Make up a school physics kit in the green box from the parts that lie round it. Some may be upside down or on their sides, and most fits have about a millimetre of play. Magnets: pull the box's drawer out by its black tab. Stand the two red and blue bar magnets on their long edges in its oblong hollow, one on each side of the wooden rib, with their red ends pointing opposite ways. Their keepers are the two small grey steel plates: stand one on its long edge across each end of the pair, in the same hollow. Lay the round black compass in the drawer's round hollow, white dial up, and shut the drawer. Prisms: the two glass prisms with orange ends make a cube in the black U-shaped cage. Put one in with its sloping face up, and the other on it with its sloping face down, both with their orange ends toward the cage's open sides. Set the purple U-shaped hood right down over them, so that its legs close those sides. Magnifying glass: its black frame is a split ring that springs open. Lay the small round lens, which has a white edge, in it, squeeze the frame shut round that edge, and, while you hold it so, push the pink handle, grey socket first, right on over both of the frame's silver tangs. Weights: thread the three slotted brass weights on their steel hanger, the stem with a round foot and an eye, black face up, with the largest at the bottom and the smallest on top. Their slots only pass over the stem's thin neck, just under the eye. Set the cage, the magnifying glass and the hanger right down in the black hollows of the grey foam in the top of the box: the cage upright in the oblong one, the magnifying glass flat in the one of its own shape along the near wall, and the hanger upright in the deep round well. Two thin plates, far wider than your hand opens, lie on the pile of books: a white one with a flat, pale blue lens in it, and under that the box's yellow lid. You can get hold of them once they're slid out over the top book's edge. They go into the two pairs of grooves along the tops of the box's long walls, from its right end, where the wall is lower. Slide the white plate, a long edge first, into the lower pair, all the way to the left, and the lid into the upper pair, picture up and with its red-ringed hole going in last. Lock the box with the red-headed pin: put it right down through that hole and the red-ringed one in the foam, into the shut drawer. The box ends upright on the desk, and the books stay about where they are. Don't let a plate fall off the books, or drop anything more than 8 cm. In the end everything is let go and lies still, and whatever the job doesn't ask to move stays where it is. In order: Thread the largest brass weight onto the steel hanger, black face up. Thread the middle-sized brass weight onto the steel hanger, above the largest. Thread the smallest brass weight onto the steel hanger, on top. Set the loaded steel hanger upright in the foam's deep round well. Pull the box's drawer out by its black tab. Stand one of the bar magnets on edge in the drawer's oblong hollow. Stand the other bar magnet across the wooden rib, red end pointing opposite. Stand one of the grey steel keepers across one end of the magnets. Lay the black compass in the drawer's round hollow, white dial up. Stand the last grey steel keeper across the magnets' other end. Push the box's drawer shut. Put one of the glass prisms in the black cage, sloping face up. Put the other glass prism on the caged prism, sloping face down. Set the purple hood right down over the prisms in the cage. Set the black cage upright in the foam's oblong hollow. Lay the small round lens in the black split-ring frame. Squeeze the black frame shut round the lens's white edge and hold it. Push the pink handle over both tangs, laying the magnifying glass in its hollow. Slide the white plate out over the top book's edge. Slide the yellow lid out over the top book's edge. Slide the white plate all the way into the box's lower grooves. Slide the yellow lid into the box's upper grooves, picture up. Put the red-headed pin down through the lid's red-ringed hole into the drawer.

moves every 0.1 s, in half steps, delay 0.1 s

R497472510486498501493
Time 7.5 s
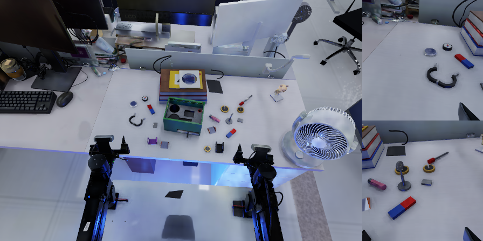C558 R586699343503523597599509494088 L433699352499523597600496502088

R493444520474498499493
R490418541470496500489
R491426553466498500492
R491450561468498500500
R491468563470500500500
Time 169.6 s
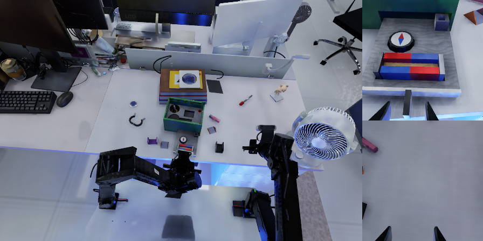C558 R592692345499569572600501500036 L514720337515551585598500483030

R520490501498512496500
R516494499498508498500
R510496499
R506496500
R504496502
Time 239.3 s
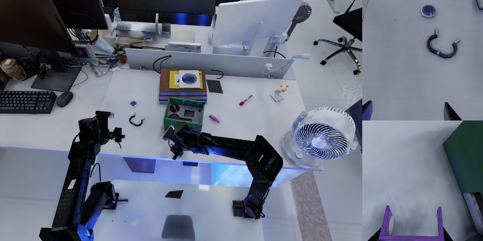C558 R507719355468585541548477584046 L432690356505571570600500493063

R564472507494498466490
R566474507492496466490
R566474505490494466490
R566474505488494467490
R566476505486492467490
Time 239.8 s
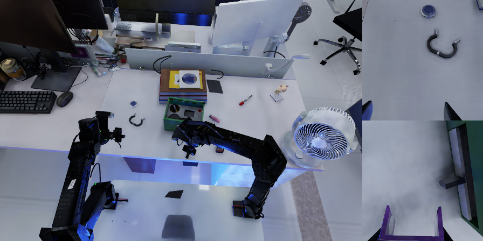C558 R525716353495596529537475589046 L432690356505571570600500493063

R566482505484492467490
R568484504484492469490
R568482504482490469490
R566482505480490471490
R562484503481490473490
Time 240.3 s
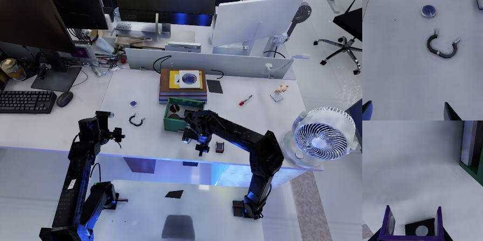C558 R540714352518598513525483595046 L432690356505571570600500493063

R540486506489492483490
R532486506491492486490
R530486508493492488490
R533488510493494488490
R529490511493496488490
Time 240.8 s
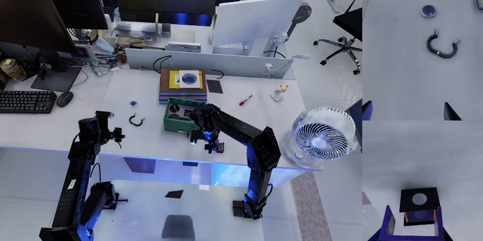C558 R551713350533595500517494598046 L432690356505571570600500493063

R519494511496496492490
R514498509500496494490
R511500511502498496490
R511502511502498496490
R511504511500498496490
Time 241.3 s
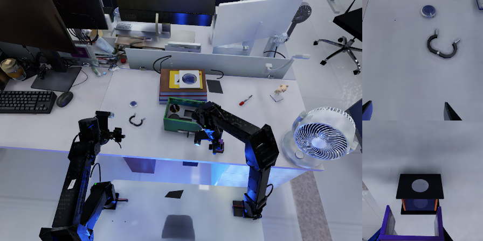C558 R557714350539592494514500599046 L432690356505571570600500493063

R511504511500498496490
R507500512
R501496512
R499494510
R499494510506500502490
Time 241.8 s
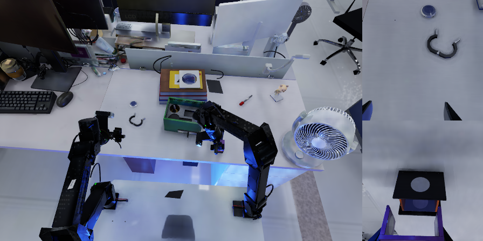C558 R558715350541591492513503599046 L432690356505571570600500493063

R499496512506500502490
R497494512506500502490
R497494512506500502490
R498496508
R498498504
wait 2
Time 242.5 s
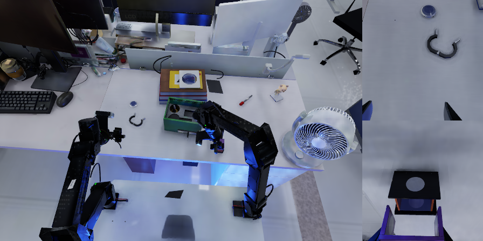C558 R558714351541591494512501599046 L432690356505571570600500493063

hold
R502502500500502498490
R504506498
R502504498
R502504498
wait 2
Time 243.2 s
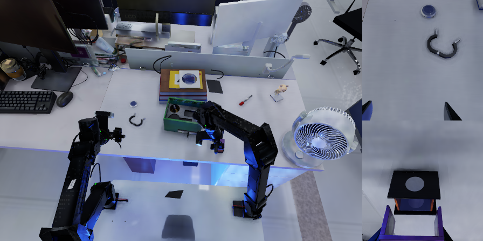C558 R558715351541591494512501599046 L432690356505571570600500493063

R500508500
R500512500
R500516500
R502520498
R502516498
R500514500
R500516500
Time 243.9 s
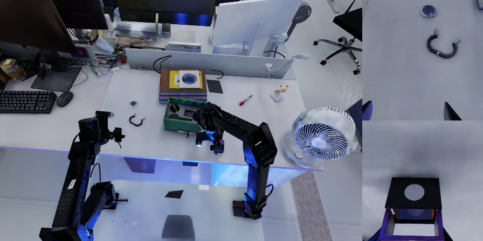C558 R558717351541591494513500599046 L432690356505571570600500493063

R500516498
R500518500
R500518500
R500516498
R500516498
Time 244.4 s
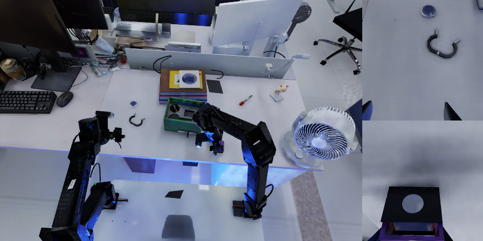C558 R558720351541591495513500599046 L432690356505571570600500493063

R502518498
R502516498
R500510500
R500506500
R500506498
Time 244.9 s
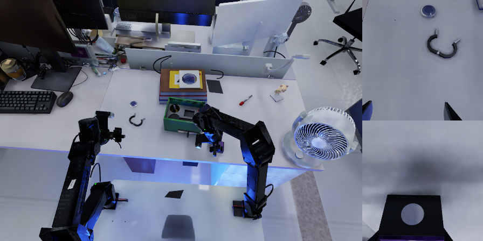C558 R558722351541591494513500599046 L432690356505571570600500493063

R500504500
R500504500
hold
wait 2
R500502500498500498514
R500502498498500498509
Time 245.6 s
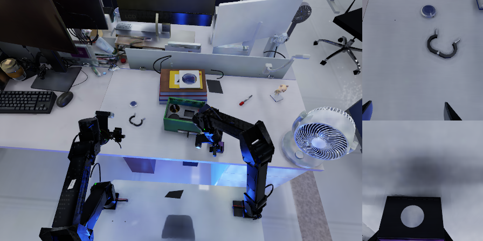C558 R558723351542591494513501599048 L432690356505571570600500493063

hold
hold
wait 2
R492470500500500504500
R484442503502500506500
R490450501503500520504
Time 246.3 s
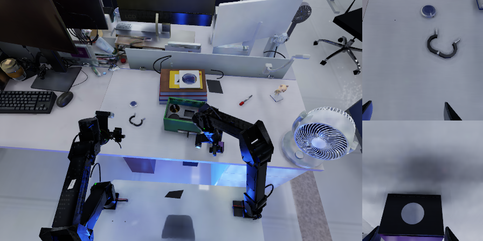C558 R558720351542591494513501599055 L432690356505571570600500493063

R500478494504500532500
R506500494502500540500
R502506500504498542500
R500506502506496544505
R500506504506496544505
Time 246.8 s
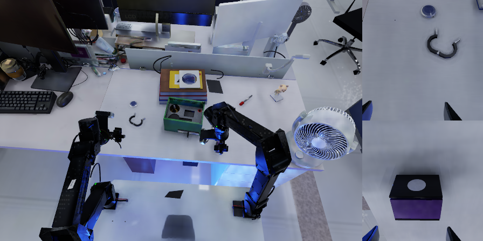C558 R560716350518598496515501599059 L432690356505571570600500493063

R500504504506496544500
R498504504508496544500
R498502504508496542500
R498502506508496540500
R494500504508494530500
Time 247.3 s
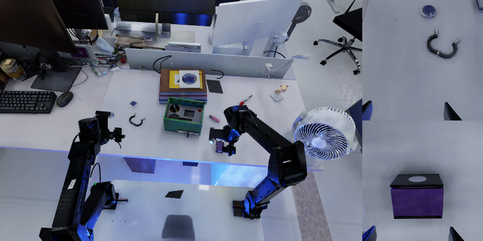C558 R563717350485599501516502599063 L432690356505571570600500493063

R494500504508494530500
R496500504508496534500
R498500506508496530500
R490496507505496518500
R488494507505496510500
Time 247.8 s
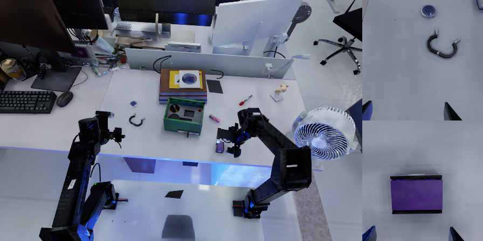C558 R565717349469595504516502599063 L432690356505571570600500493063

R488496505504496506500
R490496505504496506500
R490496505502498506500
R492498502
R496498502
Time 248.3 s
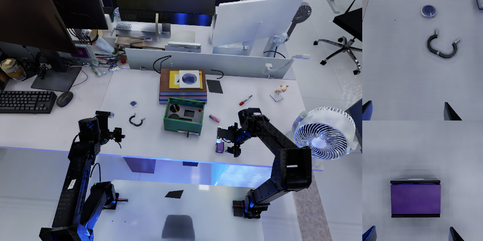C558 R564717350466594504515501599063 L432690356505571570600500493063

hold
hold
hold
R494510502500498500500
R492520502
R492524502500496500500
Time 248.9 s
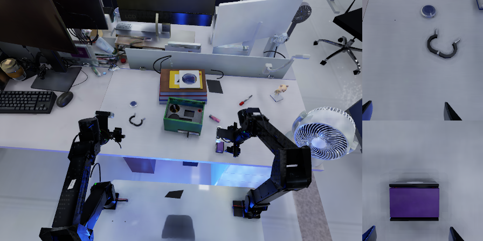C558 R563718351466594505514500599063 L432690356505571570600500493063

R496520500
R496516500
R496516500
R496518498
R496518498
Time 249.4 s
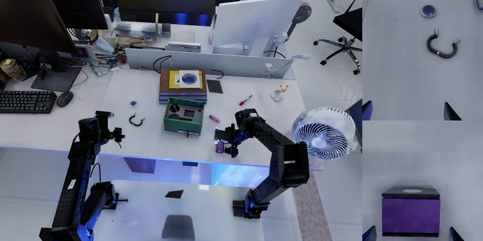C558 R561722351465594504512500599063 L432690356505571570600500493063

R496512498
R500508498
R502504498
R502504498
R502504498
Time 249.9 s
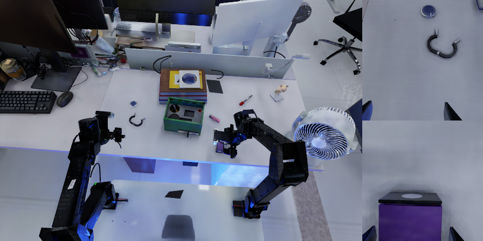C558 R561723351465594504511499599063 L432690356505571570600500493063

R502504498498500500475
R502502498500500500475
R500500498500500500486
R500500498500500500492
R500500498500500500492
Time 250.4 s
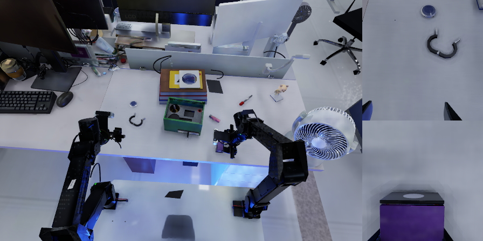C558 R561723351465594504511500599047 L432690356505571570600500493063

R500500498500500500492
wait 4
R498466502498504498490
R496430508498508498490
R487408529496522496490
R482410543494534492490
R478422545491540490490
R480430543489542489490
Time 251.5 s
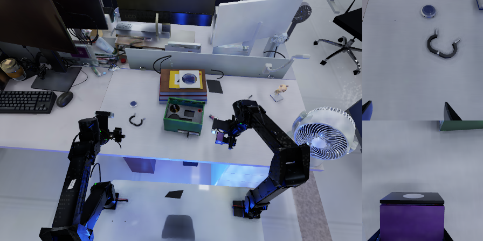C558 R558707357469595506526502597047 L432690356505571570600500493063

R478442543491544488490
R476448543493546490490
R474458541495546490490
R472462543498546492490
R470468544500546492490
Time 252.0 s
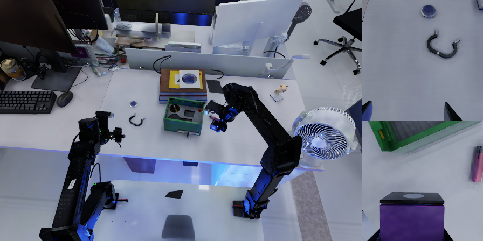C558 R552695367480598508556504583047 L432690356505571570600500493063

R470472544502546492490
R468476542504546494490
R466478540504548494490
R466484540506548496490
R464488538508548496490
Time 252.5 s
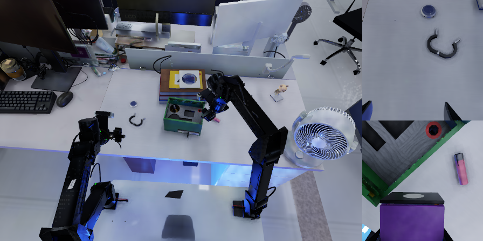C558 R543690377489599513581501558047 L432690356505571570600500493063

R464492536510546495490
R462494536512546497490
R462500534514546499490
R460504534516548499490
R458512534518546501490
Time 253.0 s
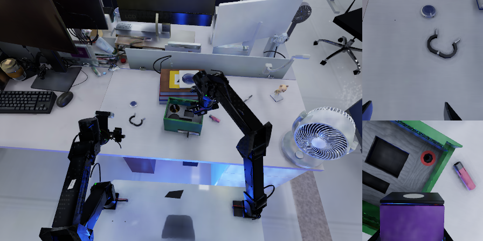C558 R533692383498598521597496524047 L432690356505571570600500493063

R456518534518546503490
R460522532518542505490
R465520530518536505490
R473514527518530503490
R485506523514520501490
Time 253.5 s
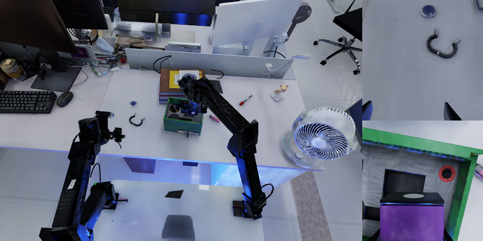C558 R523699387503596528600498495047 L432690356505571570600500493063

R491506518512514499490
R493508518512512499490
R493508518512510499490
R493506516510508499490
R495502518510508499490
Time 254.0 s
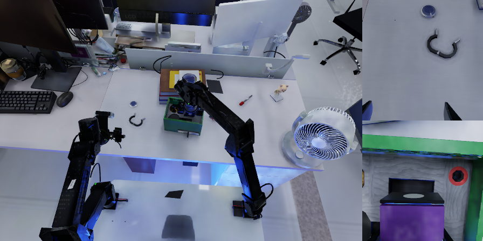C558 R521703388504595530599499488047 L432690356505571570600500493063

R495504516510508497490
R495506516510508497490
R497500514510506497490
R499494516510504499490
R501490516510504497490
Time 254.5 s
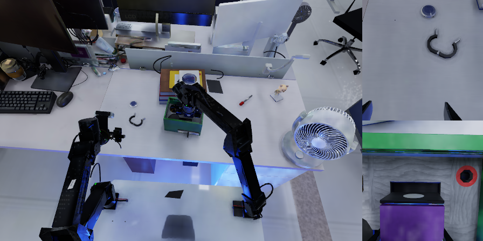C558 R520706388505595530599500484047 L432690356505571570600500493063

R503488514510502497490
R503488514510502497490
R501488514508502498490
R501488510506502500490
R500492506
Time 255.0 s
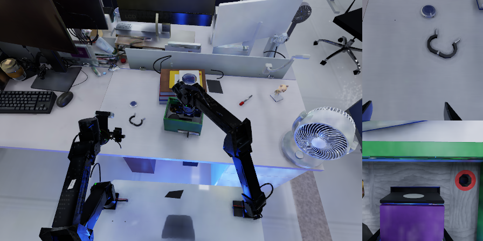C558 R520705390506594533599499483047 L432690356505571570600500493063

hold
hold
R502502502502498500490
R502506500
hold
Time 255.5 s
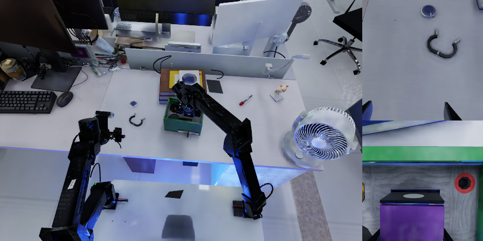C558 R520706390507594534598499482047 L432690356505571570600500493063

R500494502
R500496502
R500502500
R500508500
R500510502
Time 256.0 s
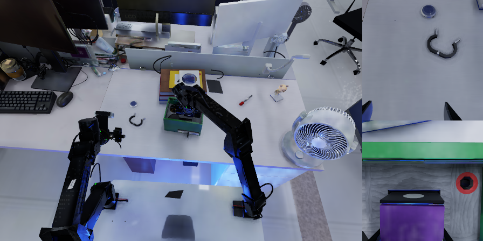C558 R520708390507594534598499482047 L432690356505571570600500493063

R500504502
R500504502
R500508500
R500508500
R500506500
